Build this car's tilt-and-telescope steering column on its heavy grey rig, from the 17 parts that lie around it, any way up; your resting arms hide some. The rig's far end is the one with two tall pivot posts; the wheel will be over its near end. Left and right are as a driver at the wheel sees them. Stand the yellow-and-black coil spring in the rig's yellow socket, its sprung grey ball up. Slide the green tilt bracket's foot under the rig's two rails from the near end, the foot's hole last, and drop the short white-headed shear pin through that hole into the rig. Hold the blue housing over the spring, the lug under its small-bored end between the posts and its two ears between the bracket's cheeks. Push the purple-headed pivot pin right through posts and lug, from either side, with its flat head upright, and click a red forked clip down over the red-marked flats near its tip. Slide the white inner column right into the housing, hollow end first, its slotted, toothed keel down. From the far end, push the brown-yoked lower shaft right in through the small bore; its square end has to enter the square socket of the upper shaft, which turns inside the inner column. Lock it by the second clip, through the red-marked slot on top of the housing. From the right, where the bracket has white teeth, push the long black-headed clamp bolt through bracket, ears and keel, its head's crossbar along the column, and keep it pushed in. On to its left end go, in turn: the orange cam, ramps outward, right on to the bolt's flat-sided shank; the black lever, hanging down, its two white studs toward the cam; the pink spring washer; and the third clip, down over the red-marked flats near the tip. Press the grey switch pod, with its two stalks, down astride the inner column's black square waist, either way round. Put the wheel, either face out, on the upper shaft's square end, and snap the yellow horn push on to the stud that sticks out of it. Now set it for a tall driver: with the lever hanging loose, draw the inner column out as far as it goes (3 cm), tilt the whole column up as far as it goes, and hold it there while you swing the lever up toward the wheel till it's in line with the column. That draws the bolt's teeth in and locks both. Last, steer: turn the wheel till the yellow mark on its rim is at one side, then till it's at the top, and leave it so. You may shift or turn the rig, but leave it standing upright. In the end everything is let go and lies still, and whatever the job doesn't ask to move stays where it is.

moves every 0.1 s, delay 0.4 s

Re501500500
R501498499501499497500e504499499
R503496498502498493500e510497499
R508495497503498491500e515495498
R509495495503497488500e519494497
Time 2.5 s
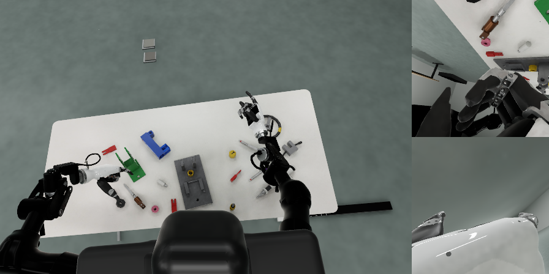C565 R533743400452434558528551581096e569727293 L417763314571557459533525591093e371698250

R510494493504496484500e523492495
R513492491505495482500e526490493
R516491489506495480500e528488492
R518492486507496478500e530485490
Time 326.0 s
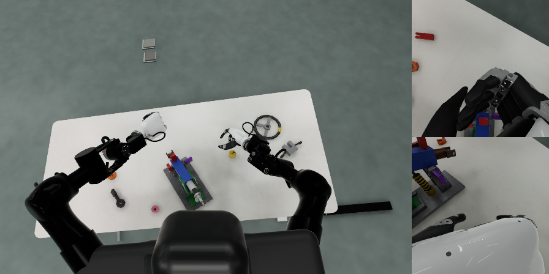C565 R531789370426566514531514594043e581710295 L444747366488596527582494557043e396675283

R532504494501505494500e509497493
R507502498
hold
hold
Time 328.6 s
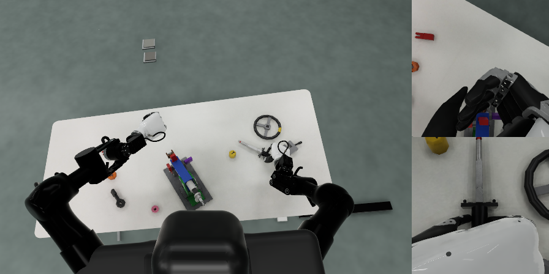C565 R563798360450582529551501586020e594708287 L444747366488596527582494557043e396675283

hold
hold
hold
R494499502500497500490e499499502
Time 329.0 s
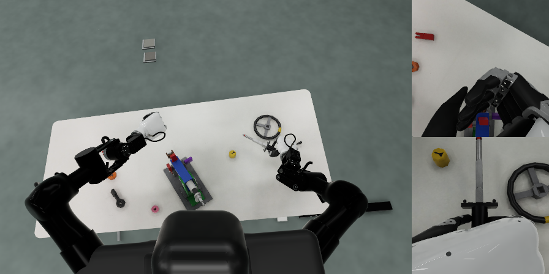C565 R566788362450581530552501586020e597700286 L444747366488596527582494557043e396675283

R478498504499489500490e494498506
R457497505498479501490e488497512
R440496502497471501490e482494517
R433494495495465500490e476492520
R432492487493463500490e473489521
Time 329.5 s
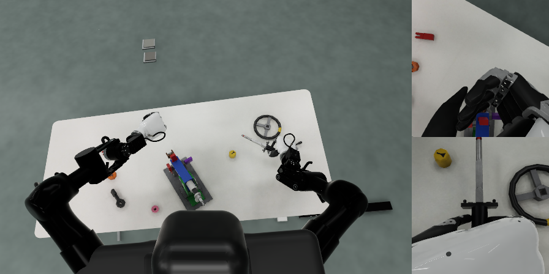C565 R563787362448582525546502589020e595700288 L444747366488596527582494557043e396675283

R438490480491464499490e470487520
R448489474490466498490e469485518
R460487473490470497490e471485515
R473487475490476496490e474486511
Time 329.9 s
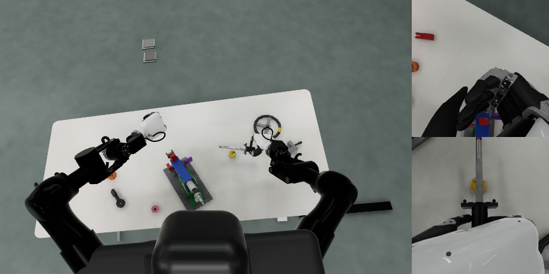C565 R536786359443581491499511599020e587697295 L444747366488596527582494557043e396675283

R482488481492483497490e480488508
R490492489496490498490e488492504
R496497496499496499490e495496502
hold
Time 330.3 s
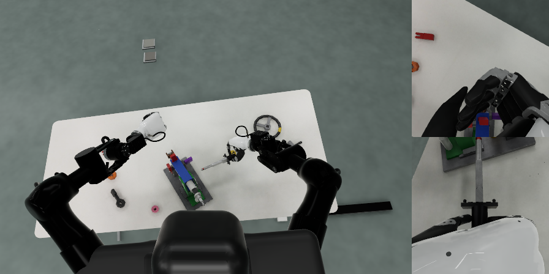C565 R519781347457578454457527586020e577691301 L444747366488596527582494557043e396675283

hold
hold
hold
R498499500
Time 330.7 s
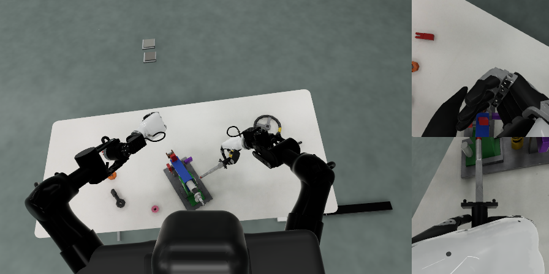C565 R517780344463577448451531581020e573689303 L444747366488596527582494557043e396675283

R496499499
R496499498
R496499498501500501490
R495499498
R495500497
R495500496
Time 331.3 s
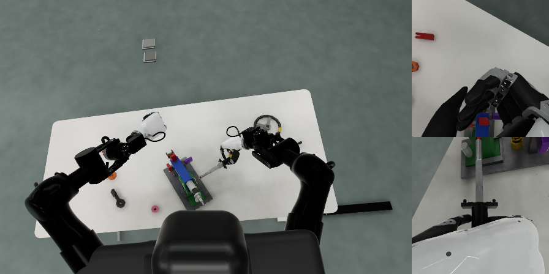C565 R516779344463577448451531581020e573689303 L444747366488596527582494557043e396675283

R494499496
R494499497
R494499497
R495500497
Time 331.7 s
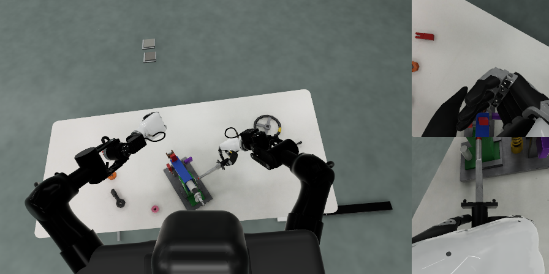C565 R514779343463577449450530581020e573689303 L444747366488596527582494557043e396675283

R496500498
R497499499
R496499498
R496500498
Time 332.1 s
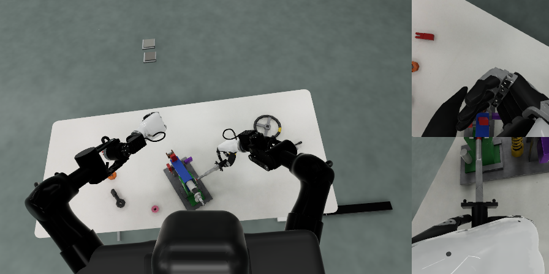C565 R512779342463577449450530581020e572688303 L444747366488596527582494557043e396675283

R496500498
R496500498
R496499498
R495499497
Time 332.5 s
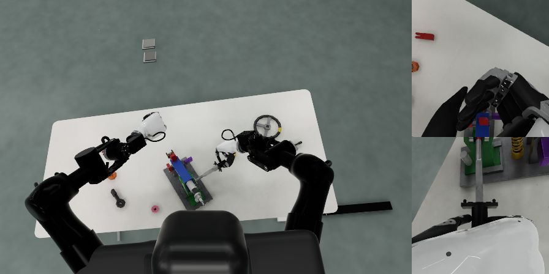C565 R511779341463577449450530581020e572688303 L444747366488596527582494557043e396675283

R494499497
R494500496
R493500495
R493500495
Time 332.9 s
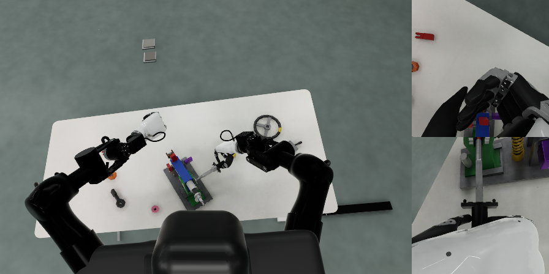C565 R510779340463577449451530582020e572688303 L444747366488596527582494557043e396675283

R493499496
R495499497
R496500498
R497500498
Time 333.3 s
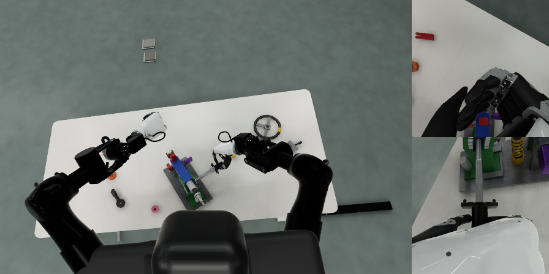C565 R507779339463577449451530582020e571688303 L444747366488596527582494557043e396675283

R497500497
R496500497
R496499497
R496499497
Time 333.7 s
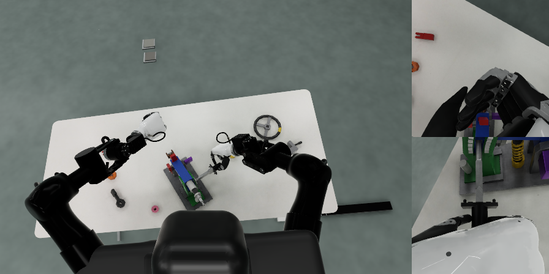C565 R506779338463577449450530581020e570688303 L444747366488596527582494557043e396675283

R496500497
R495500496
R494500496
R493499496
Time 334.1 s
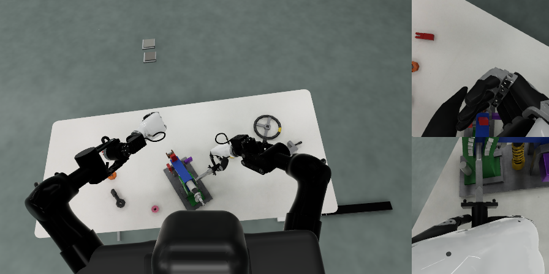C565 R505779337463577449451530582020e570688304 L444747366488596527582494557043e396675283

R493499496
R493499496
R494500495
R496500497
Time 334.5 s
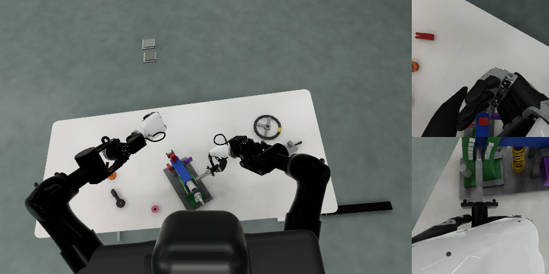C565 R503779336463577449451530582020e569688304 L444747366488596527582494557043e396675283

R498500499
R497500498
R497499498
R498499498
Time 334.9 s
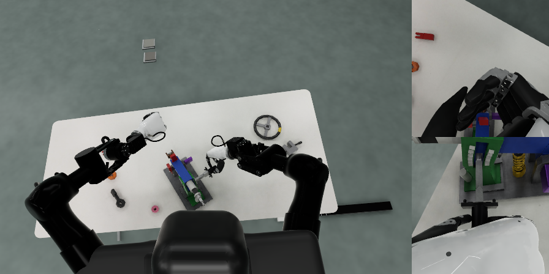C565 R501779335463577449450530582020e569688304 L444747366488596527582494557043e396675283

R498500499
hold
hold
R499500498
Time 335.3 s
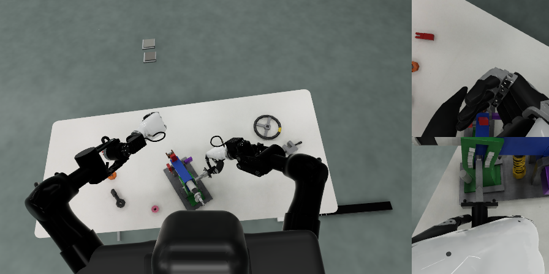C565 R501779335463577449450530582020e568688304 L444747366488596527582494557043e396675283

R498500498
R497500498
R496500497
R495500497
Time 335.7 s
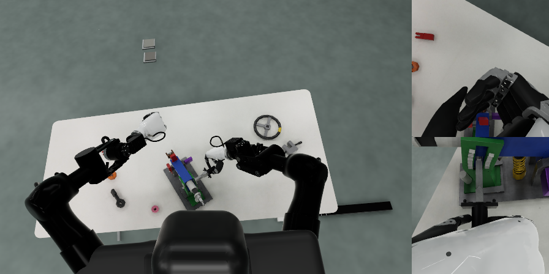C565 R500779335463577449450530581020e568688304 L444747366488596527582494557044e396675283

R494500496
R494499496
R494499496
R494500496
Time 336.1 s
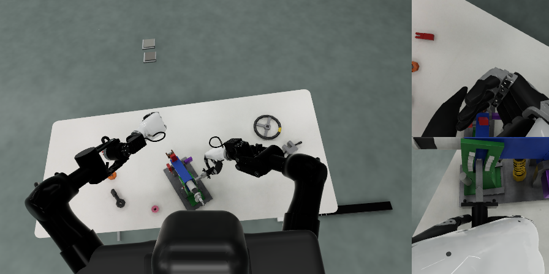C565 R499779334462577449451530582020e568688304 L444747366488596527582494557044e396675283

R494500496
R495500497
R496499498
R497499498
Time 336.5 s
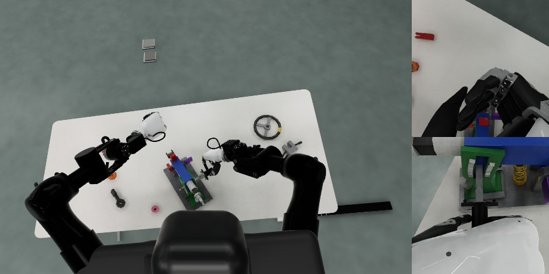C565 R497779332462577449451530582020e567688304 L444747366488596527582494557044e396675283

R496500498
R496500497
R496500497
R497500498
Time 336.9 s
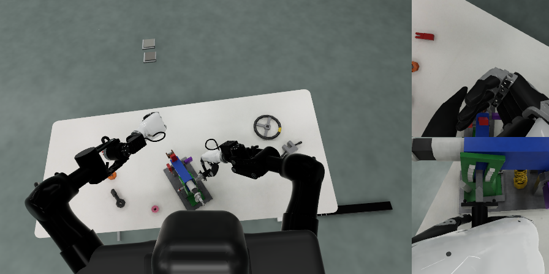C565 R495779332462577449451530582020e566688305 L444747366488596527582494557044e396675283

R496500498
R495500497
R494500495
R500500500
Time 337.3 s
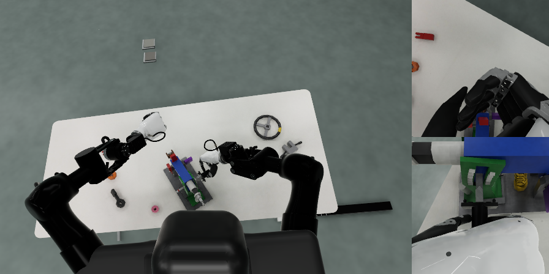C565 R494779331462577449450530582020e565689305 L444747366488596527582494557044e396675283

R500500500
hold
hold
hold
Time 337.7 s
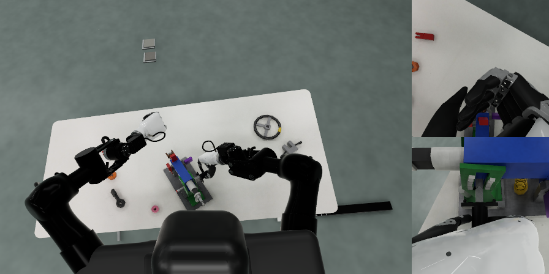C565 R493779330462577449450530581020e565689305 L444747366488596527582494557044e396675283

hold
R499500499
R498500499
R498500499
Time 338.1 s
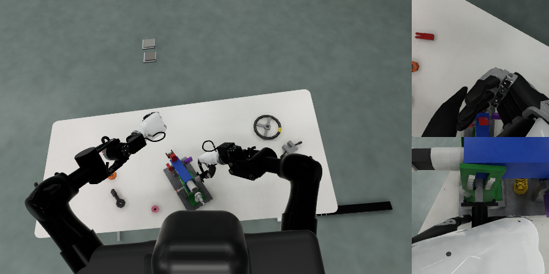C565 R493779330462577449450530581020e565689305 L444747366488596527582494557044e396675283

R498500499
R498500499
R498500498
R498500499
R498500499
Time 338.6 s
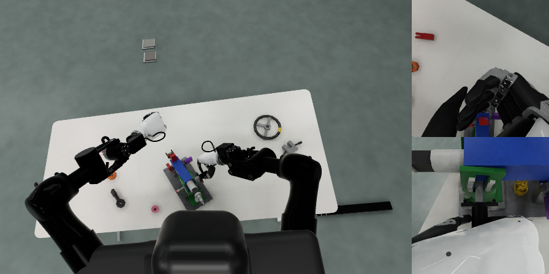C565 R492779330463577449450530581020e564689305 L444747366488596527582494557044e396675283

R498500499
R498500499
R498500499
R498500499
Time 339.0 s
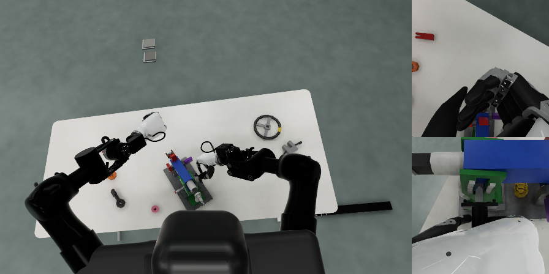C565 R491779329462577449450530581020e564689305 L444747366488596527582494557044e396675283

R498500498
R500500500
hold
hold
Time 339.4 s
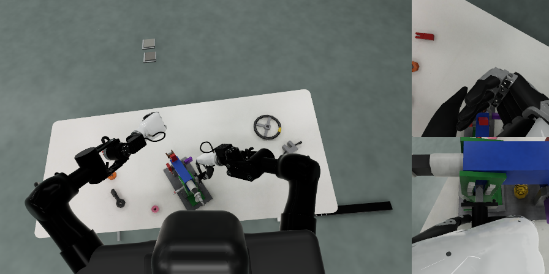C565 R491779329463577449450530582020e564689305 L444747366488596527582494557044e396675283

hold
hold
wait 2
R499500500
R499500499
